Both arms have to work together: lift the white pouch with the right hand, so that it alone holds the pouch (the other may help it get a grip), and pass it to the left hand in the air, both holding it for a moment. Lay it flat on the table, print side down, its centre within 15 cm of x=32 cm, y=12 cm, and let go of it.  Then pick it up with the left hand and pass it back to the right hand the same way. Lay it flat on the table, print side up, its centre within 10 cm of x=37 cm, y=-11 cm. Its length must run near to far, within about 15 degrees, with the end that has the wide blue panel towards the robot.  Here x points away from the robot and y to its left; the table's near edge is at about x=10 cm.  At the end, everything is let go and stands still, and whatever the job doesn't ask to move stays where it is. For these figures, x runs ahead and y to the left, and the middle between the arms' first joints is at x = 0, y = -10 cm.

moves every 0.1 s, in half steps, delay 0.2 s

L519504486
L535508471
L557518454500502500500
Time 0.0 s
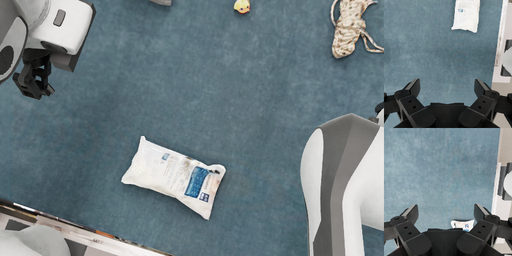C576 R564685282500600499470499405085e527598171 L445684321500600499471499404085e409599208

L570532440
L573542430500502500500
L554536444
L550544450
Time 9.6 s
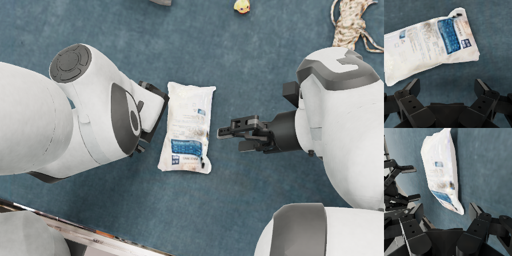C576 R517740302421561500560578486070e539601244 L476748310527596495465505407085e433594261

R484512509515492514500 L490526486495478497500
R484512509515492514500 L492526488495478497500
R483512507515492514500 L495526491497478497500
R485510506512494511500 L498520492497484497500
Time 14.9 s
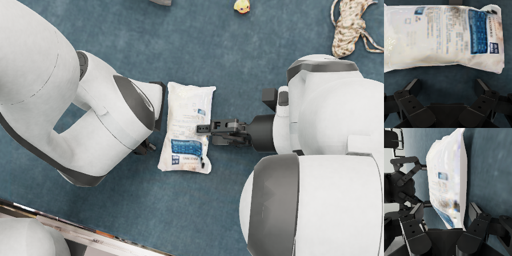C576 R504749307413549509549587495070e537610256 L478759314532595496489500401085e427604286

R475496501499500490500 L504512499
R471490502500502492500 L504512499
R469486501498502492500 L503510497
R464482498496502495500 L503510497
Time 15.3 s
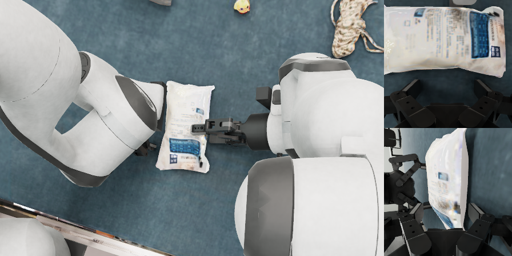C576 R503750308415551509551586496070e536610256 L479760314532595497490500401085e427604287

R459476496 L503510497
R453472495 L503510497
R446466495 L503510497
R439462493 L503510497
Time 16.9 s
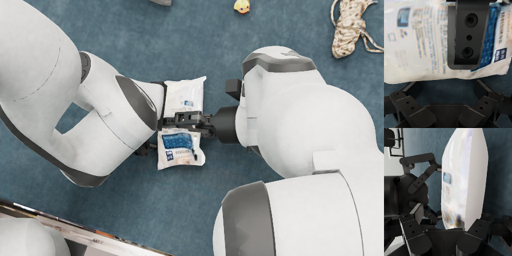C576 R488746311415552509552585496066e531607252 L479760314532595497490500401085e427604288

R481482491495502497460 L503510497
R479480492496502499460 L503510497
R476478490496502501460 L503510497
R476478490496500501462 L503510497
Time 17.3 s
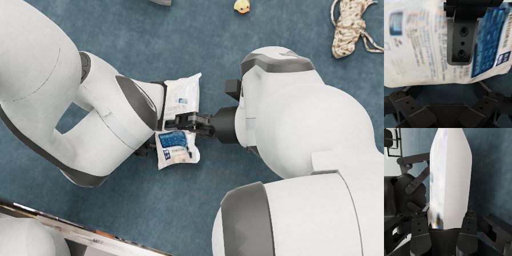C576 R489747310416554509554584496038e531607252 L479760314532595497490500401085e427604288

R476476490496500501462 L503510497
R476476490496500501463 L503510497
R476476490 L503510497
R476478490 L503508497
R476478490 L503508497
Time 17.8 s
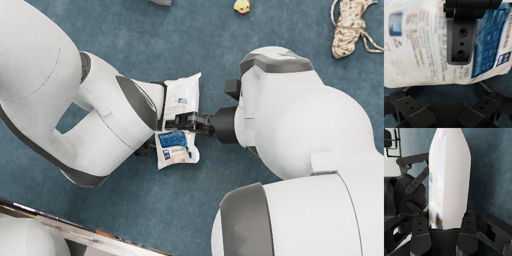C576 R489747310417554509554584495037e531607252 L479760314532595497490500401085e427604288

R476478490 L503508497
R476478490 L503508497
R476478490 L503508497
R476478490 L503508497
R476478490 L503508497
R476478490 L503508497
R476478490 L503508497
R476478490 L503508497
R476478490 L503508497
R478462490495502504490 L489498499e491498497
R482448489493502504490 L475488499e495482470
R484424490484506511490 L451462502500502500500
R490404488479508515490 L430438504501504502500
R496404487470510519490 L422414505504506507500
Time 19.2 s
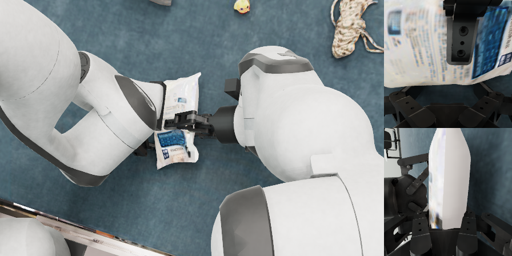C576 R488745311416554510553584492037e531606250 L478759315533594496490499401085e427603284

R506416486465514521490 L419396501505506511500
R514440485470512517490 L434412495506504513500
R521452487468514518490 L441410492506504515500
R521456487464514519490 L443408492506504515500
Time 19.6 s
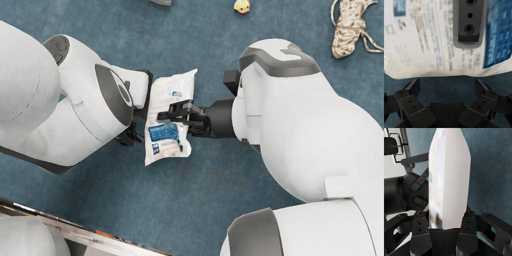C576 R485734311412547507545587477037e533603246 L471749318532595495487499401085e429596268

R520462490469512515490 L452426492503504511500
R521458492468512518490 L453420495504504513500
R519456494464514519490 L455414497504504513500
R519460494470510517490 L461430497503502511500
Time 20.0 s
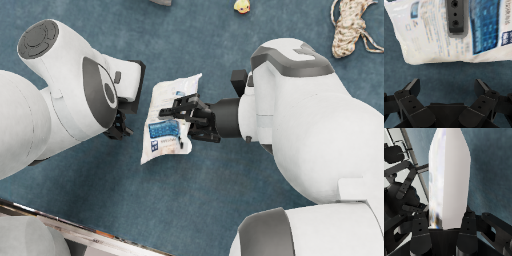C576 R486731310410542507537585463037e534602245 L468739318529596495484500401085e433592249

R522460496468512518490 L466422500506502513500
R522456496465514521490 L472416498504502513500
R520462496470510517490 L476430497503502511500
R522462498468512518490 L486420502505502511500
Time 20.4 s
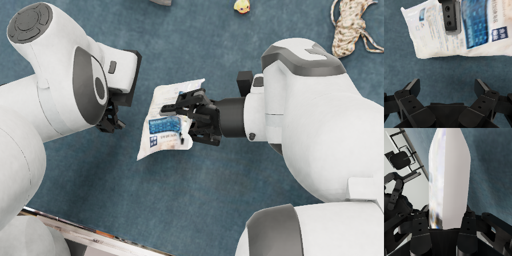C576 R486727310406534507526581447037e536602245 L466728318524597495481500402085e437594231

R524460497462514520490 L493414504505504511500
R522466498470512517490 L494430502503502510500
R525464499466512519490 L505424503503504510500
R525464501463514522490 L511420503503504510500
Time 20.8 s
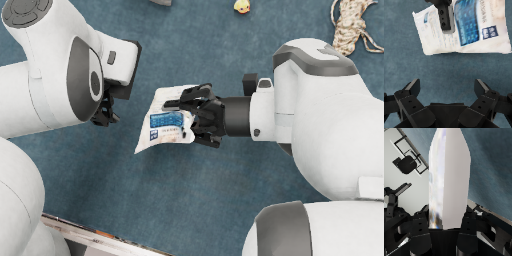C576 R487724311405529508517574435037e537602245 L465718319520598497479501402085e439596221

R523468499470512517490 L509434502502502508500
R524468503468514520490 L517428501503504510500
R526468505463516522490 L525424501501504510500
R522470504468514520490 L520440498500504508500
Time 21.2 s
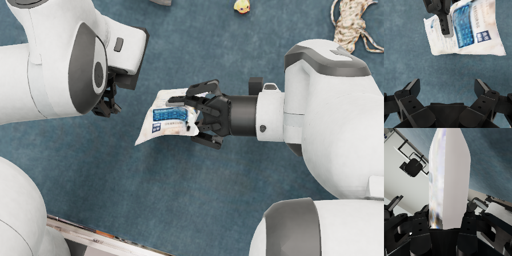C576 R489720311403522510507564423037e539602246 L468707321516599498477502403085e440599213

R527470507466516520490 L533436499500504508500
R528470508463518524490 L541436496501504510500
R525474507470516519490 L534450494500502508500
R529474508466518520490 L548450492501504510500
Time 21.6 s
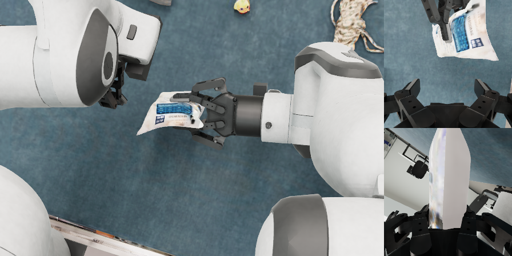C576 R490717312402517513498552415037e540603246 L472699322513599498475501403085e441601211

R532472509463518524490 L557452489502506512500
R529474508468514520490 L547464490501504510500
R532476509467516522490 L561468486501504510500
R533478511465518523490 L564474485501504510500
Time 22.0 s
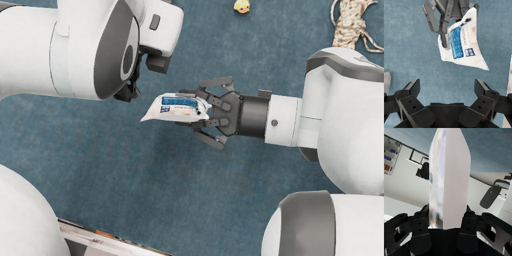C576 R493715313402511518487536408037e541603246 L481690322509600499472502404085e442601210

R530480510470516519490 L556482483498504509500
R529484508472514519490 L556492483498504509500e508496512
R529484506474512518490 L549500483498504509500
R527486507476512518490 L545506484496504507500
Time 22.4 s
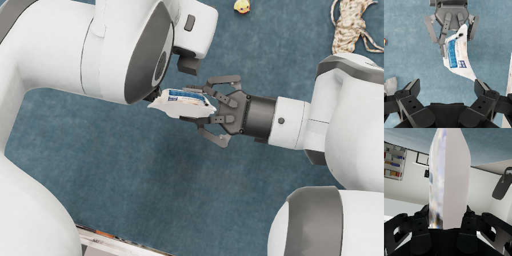C576 R495714315403507524478522405037e542603247 L489686321505600501470503405085e443602210

R527486507478510517490 L544508485495504506500
R525488505481510514490 L538508487495504506500
R522488504486508510490 L524508491
R520488503488506510490 L521508492
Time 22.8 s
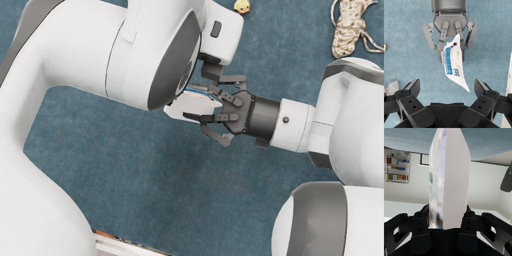C576 R497713316404504527474511404037e543604247 L495686319503600501469502405085e443601211

R520488503488506510490 L519510492
R520488503489506512490 L521510492
R520488503489508512490 L521512492497502505500
R521488502487508512490 L521512492
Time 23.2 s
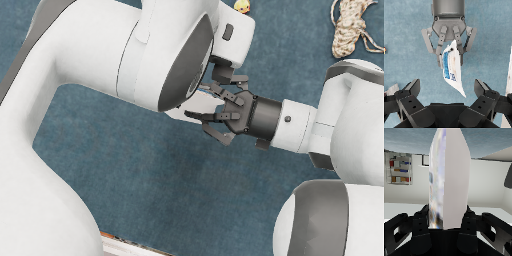C576 R497713317404503528472507404037e544604248 L498687318502600501468501405085e443601212

R519490501490506509490 L515510495
R518488499492504509490 L510508499
R516488499494504508490 L504508501
R516486499496504507490 L502508501
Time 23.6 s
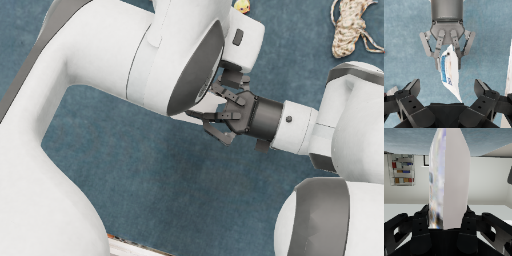C576 R498714317405502530470503405037e544604248 L500687317501600501467501405085e444601212

R515486500496504507490 L502508501
R515490500497502505490 L502506501
R510492499 L502504501
R504496499
